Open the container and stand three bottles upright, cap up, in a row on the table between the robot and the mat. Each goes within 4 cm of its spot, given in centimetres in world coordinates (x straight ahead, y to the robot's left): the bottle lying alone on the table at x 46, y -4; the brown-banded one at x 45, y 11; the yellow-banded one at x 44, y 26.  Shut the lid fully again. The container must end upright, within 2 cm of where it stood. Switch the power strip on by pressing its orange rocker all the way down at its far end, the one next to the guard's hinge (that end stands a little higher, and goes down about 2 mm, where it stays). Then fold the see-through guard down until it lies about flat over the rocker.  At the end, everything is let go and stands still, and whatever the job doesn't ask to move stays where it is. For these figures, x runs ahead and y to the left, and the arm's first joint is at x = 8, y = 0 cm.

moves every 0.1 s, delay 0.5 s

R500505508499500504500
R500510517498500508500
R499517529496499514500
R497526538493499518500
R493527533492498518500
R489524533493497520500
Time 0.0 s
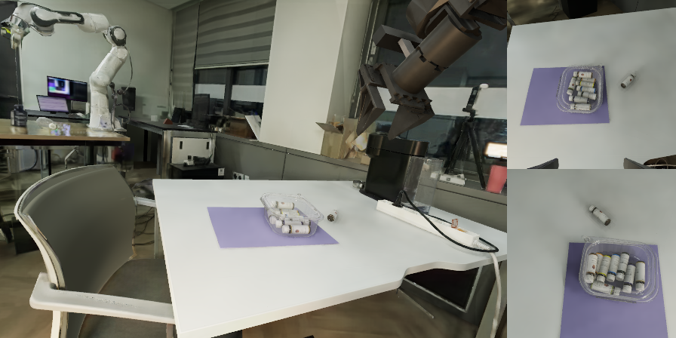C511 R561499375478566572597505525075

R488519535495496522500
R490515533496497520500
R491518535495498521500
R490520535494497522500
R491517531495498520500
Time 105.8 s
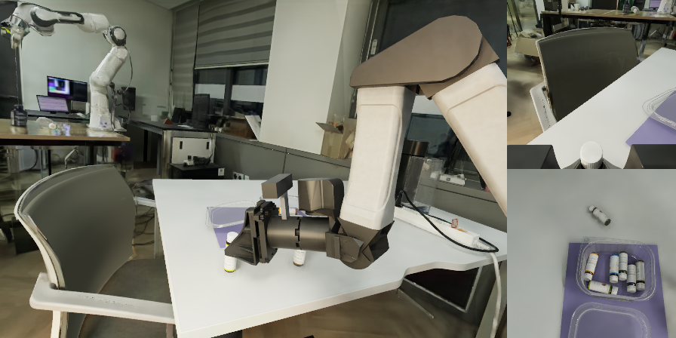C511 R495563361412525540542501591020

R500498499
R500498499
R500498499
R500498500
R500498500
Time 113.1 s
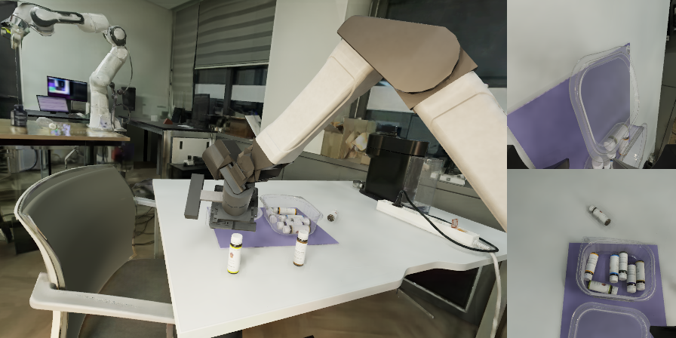C511 R504563395495565576499424565050

R502501499
R501501499
R501501499
R501501499
R501501499
R501502499
R501501499
R501503503
R501506506
R500509513499500499500
R498511519
R499511524
R500512524
R498503519499502504500
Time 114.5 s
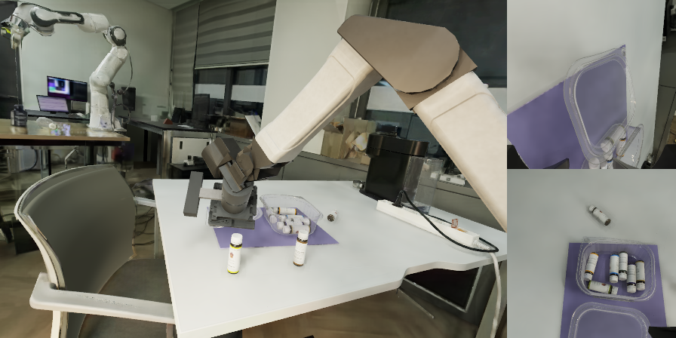C511 R503562396495564576500424564050

R493494515499503508500
R489480508499507515500
R488472504498511521500
R491473499497514523500
R493471496496515525500
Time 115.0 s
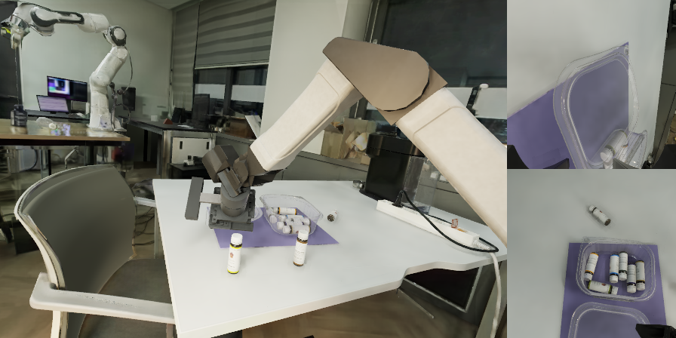C511 R504567403498564577500423564050

R495466496497515527500
R496459496498514528500
R495452497500514530500
R495448498501513532500
R498451497500513532500
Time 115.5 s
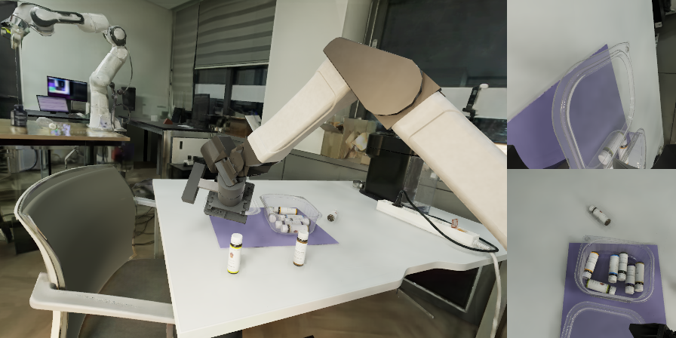C511 R500563406497563578519424562050

R503457496499512531500
R510465495498511530500
R514471494497511529500
R514472496497511530500
R512469497499510531500
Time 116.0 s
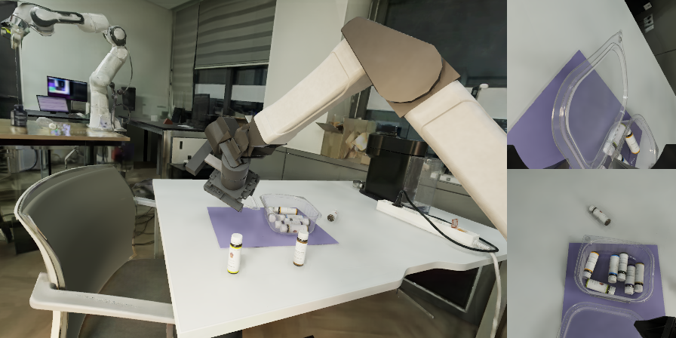C511 R499553406494561579550434556050

R512468499499510532500
R513468499500509533500
R514469501500509533500
R516471500500508533500
R516473501499508533500
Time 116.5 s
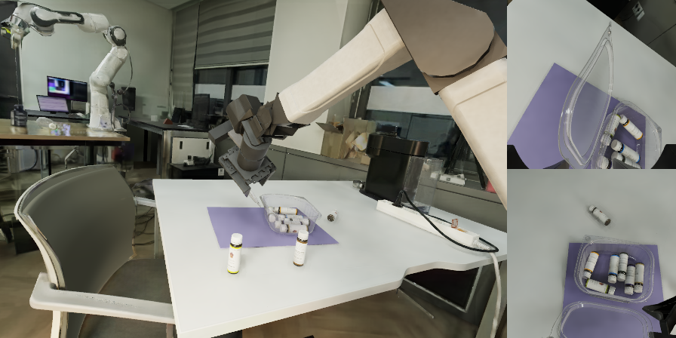C511 R505544405490560579575453546050

R515475500499507533500
R515477501499507533500
R515480501499506533500
R514483501499506533500
R514484501498505533500
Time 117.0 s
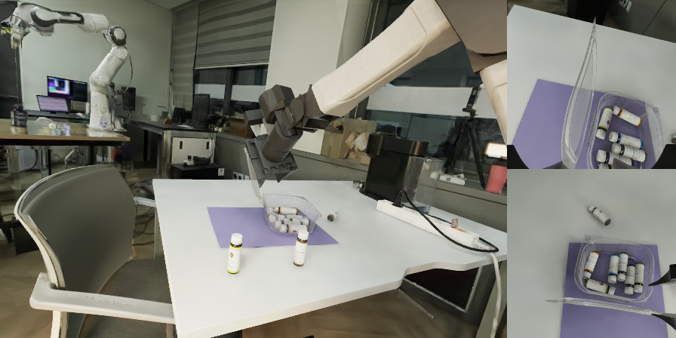C511 R516538407485558580592479532050

R513492501497506532500
R512499501495506531500
R510500500495507530500
R508499500495507530500
R508500501495508529500
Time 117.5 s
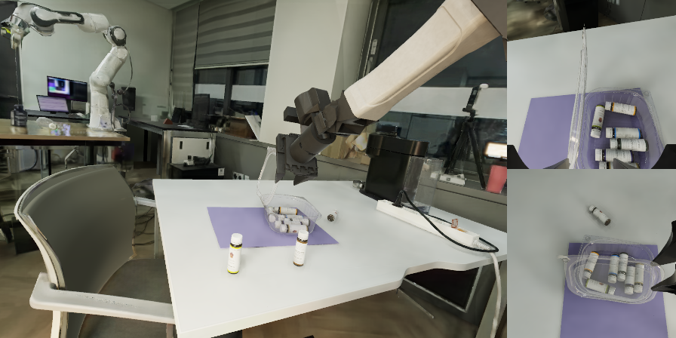C511 R527537409479555581598511518050

R508503501494508529500
R508508501493509529500
R507514500492509528500
R506520497491509527500
R505522495490509527500
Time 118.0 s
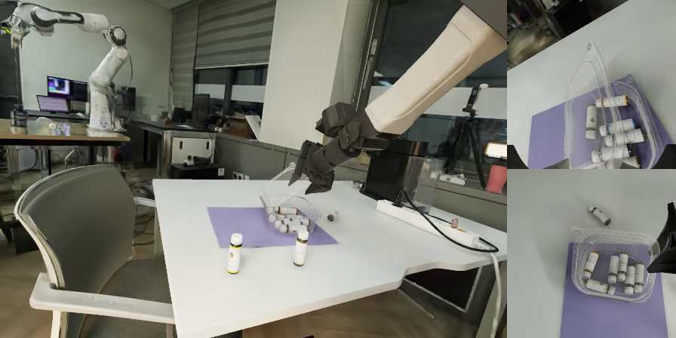C511 R537540412474553581591541502050

R503510491494507524500
R503497487497505521500
R501491479500502516500
R500488474501500511500
R499483479503499508500
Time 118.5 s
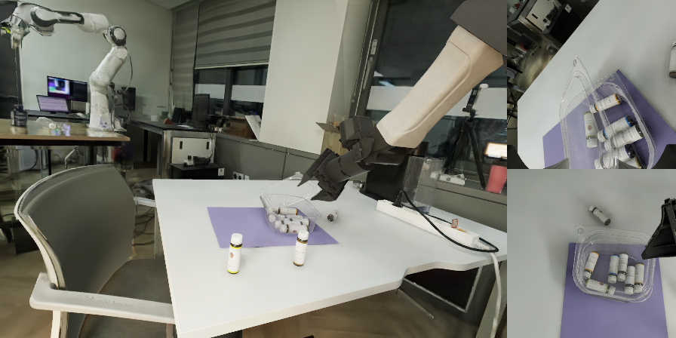C511 R545544415473550582574565485050

R498469483505498507500
R498460484507498507500
R499458482504498506500
R499461481501498504500
R499474485498498504500
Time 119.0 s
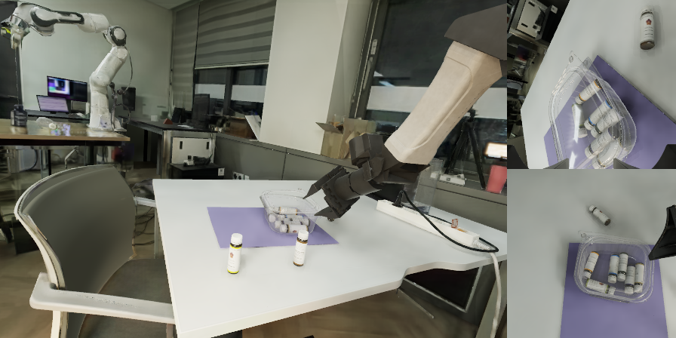C511 R548552409472553580562574473050

R499489485496498503500
R499498487495498503500
R498499488495498503500
R498497489496498503500
R498496490497498503500
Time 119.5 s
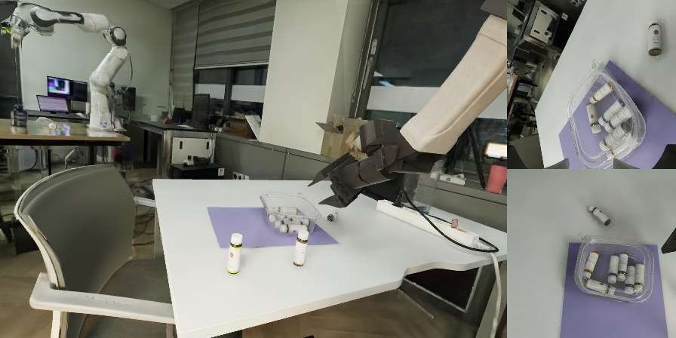C511 R549540406471547583560577478050

R498494492499498503500
R499493495
R500497496
R500503496
R500505497
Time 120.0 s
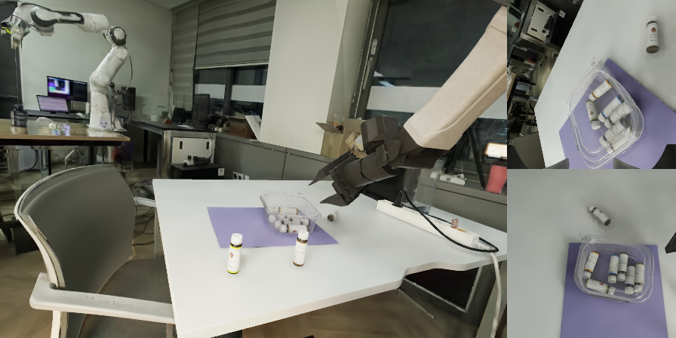C511 R549540404470550582560576475050

R500503499
hold
hold
hold
R506503510499501495500
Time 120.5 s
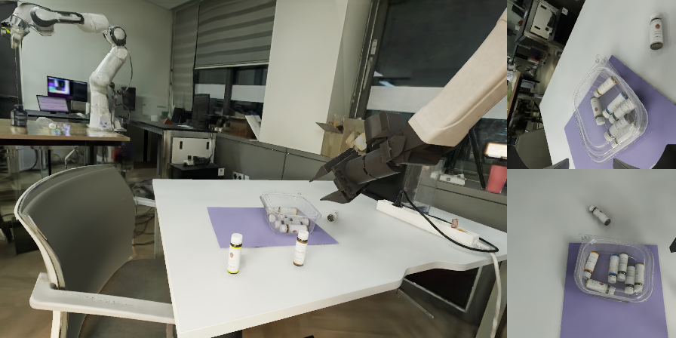C511 R548538402468549581558578476050

R511505519497501491500
R519508531496502486500
R525511542496504482500
R525517538494504481500
R527524534492504479500
R530528534491504477500
R530526532491504478500
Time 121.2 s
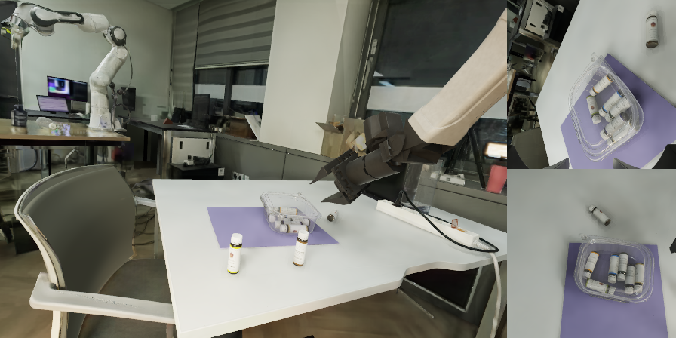C511 R549539403469551580560576474050

R532525534491505477500
R533525534491505476500
R530524531492504478500
R532525531491504477500
R534527531490505476500
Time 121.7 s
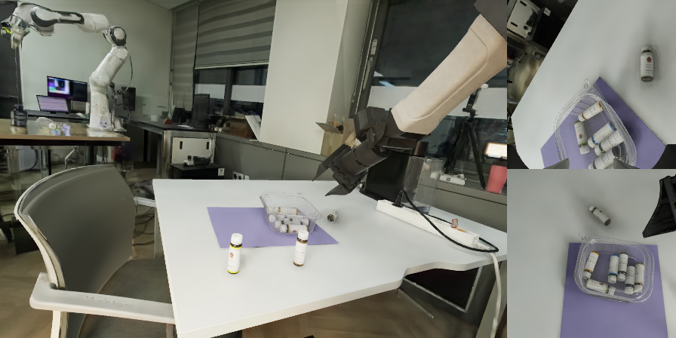C511 R555540418480559578571563470050

R532525530491505477500
R534525529491505477500
R535526528490505476500
R534526527490504478500
R532527522490504479500
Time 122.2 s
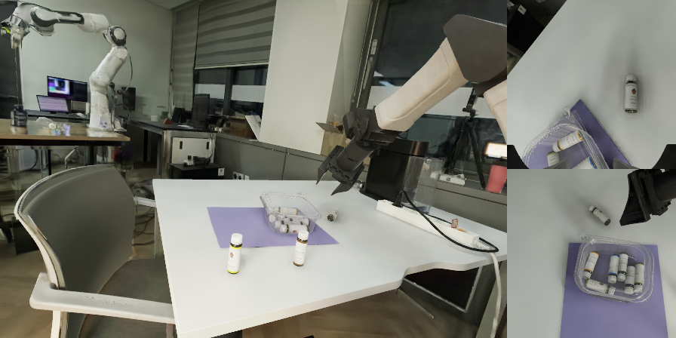C511 R563544432496566575582545464050

R529527514490504481500
R526526511490503483500
R523525508491503485500
R520523505492503487500
R517524501493502489500
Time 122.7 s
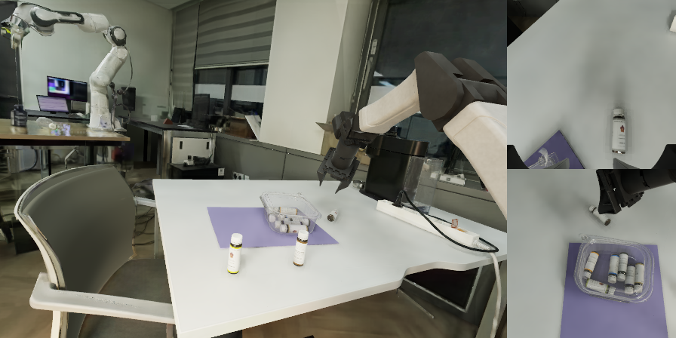C511 R571547447514569571588525459050

R514525498494502491500
R512526498495502492500
R511526500496502493500
R510526501497501494500
R509525502497501494500
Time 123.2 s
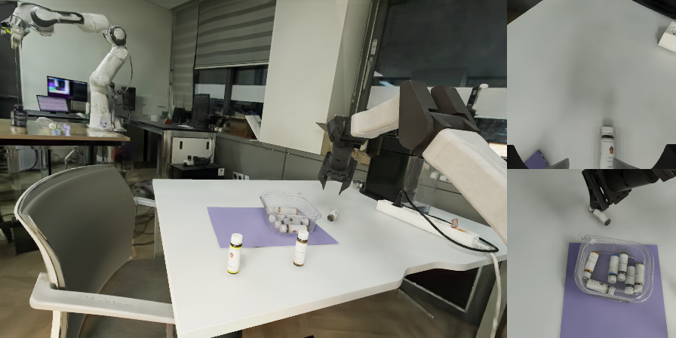C511 R576551453524570567589512456050

R509521503498501495500
R509519503499501495500
R509516504499501495500
R508515504499501495500
R508515504499501495500
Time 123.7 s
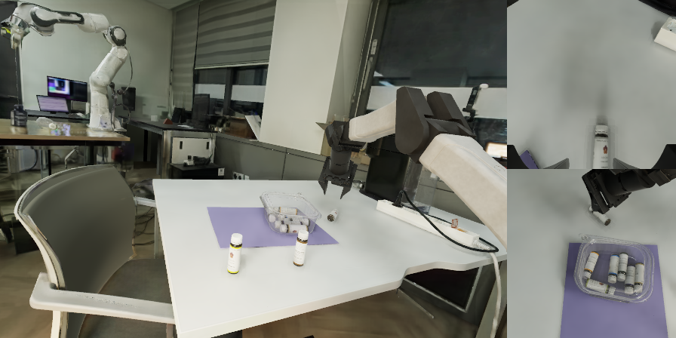C511 R577555452527572564589507455050

R508514504499501495500
R507512503499501496500
R505507502
R503499503
R501494503
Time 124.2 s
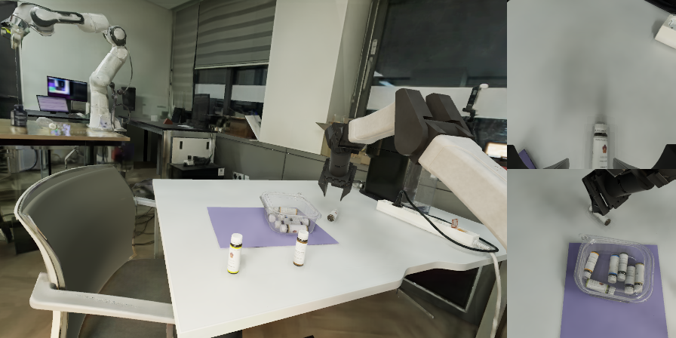C511 R578556452527572564589506455050

R500494503
R499496502
R499497502
R499497502
R499497502
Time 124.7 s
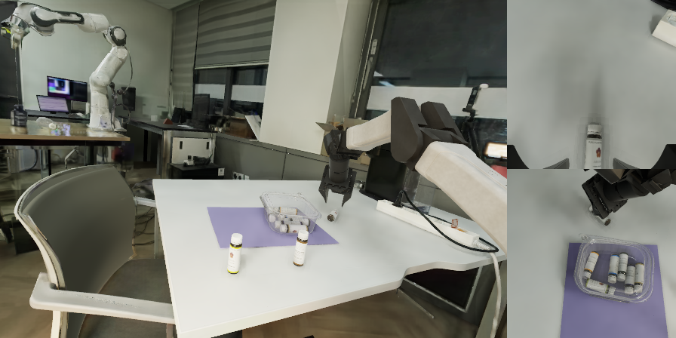C511 R580561452531572562589501454050

R499497502
R499497502
R499497501
R499498501
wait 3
R500503499500501500493
R502506499500502500493
R504513499500503500500
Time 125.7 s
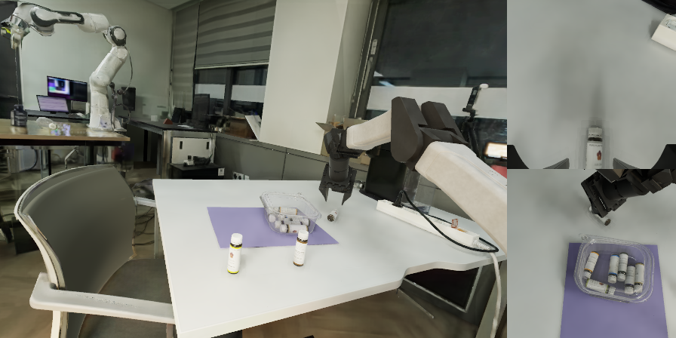C511 R580560453531572563589502454050

R506520498500504500500
R507526496499505500500
R507532493497505500500
R506530492496504500500
R505531492496503500500
R503535491495503500500
